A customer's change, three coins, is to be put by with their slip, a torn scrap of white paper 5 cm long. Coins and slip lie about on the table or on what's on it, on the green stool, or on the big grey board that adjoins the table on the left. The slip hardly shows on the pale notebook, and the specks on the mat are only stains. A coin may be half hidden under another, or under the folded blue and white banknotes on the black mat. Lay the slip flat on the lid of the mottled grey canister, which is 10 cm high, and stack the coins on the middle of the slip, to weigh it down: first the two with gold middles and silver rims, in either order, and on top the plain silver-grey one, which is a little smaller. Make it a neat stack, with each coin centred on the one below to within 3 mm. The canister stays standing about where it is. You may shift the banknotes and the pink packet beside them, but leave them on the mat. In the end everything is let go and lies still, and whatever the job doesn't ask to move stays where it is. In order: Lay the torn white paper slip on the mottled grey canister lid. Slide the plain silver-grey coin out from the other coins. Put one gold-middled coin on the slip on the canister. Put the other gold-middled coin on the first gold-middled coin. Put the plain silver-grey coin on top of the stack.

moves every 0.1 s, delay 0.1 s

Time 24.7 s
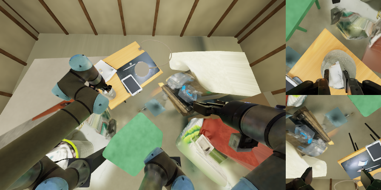C571 R564595275499588547400500498088 L437666315500600500402500521027

L496516504
L500508500
L500504500
hold
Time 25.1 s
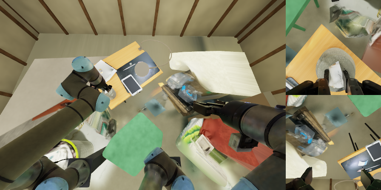C571 R564595275499588547400500498088 L435671316500600500402500521027

hold
L500502499
L500503500
L500504500
L500503500
L500503500
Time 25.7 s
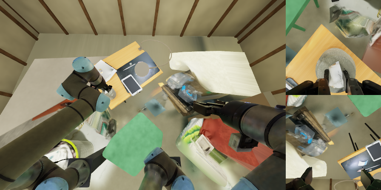C571 R564595275499588547400500498088 L435672316500600500402500521027

L500503500
L500503501
L500503500
L500503500
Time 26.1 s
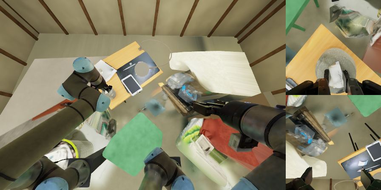C571 R564595275499588547400500498088 L435673316500600500402500521027

L500503500
L500503500
L500503500
L500502500
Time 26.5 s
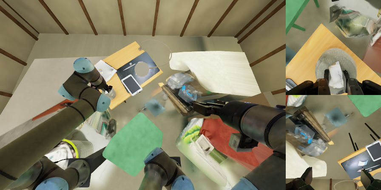C571 R564595275499588547400500498088 L435673317500600500402500521027

L500502500
hold
L500502500
L500502500
L500502500
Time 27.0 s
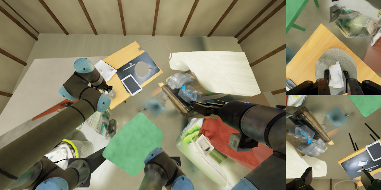C571 R564595275499588547400500498088 L435674317500600500402500521027

L500502500
hold
L500502500
L500500500
hold
hold
hold
hold
L500499500
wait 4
L500498500
L500497500
L500497500500500500518
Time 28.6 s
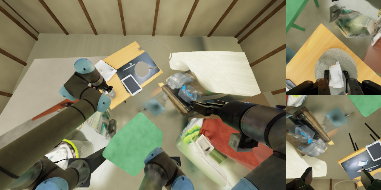C571 R564595275499588547400500498088 L435675316500600500402500521027

L500497501500500500518
L501497501500500500518
L501497501501500500511
L500493501
